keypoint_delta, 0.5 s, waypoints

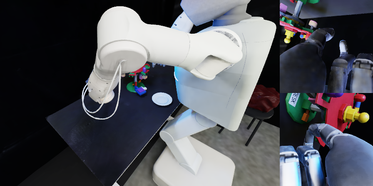R 92 430 869, -63 74 -23, -44 -59 -68, 0, tips -39 -91 193, -39 -95 193, -26 -75 100, -5 -78 93, 13 -85 83. L -216 440 652, 9 77 64, -87 -25 42, 22, tips -42 80 195, -42 109 195, -25 77 99, -4 79 94, 15 84 84. Camera 622, 0 62 79, 100 0 0

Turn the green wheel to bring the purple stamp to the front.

R484518496t499501501i500500500m500500500l500500500 L500500501495499501503501498t500501500i500499500l500500500
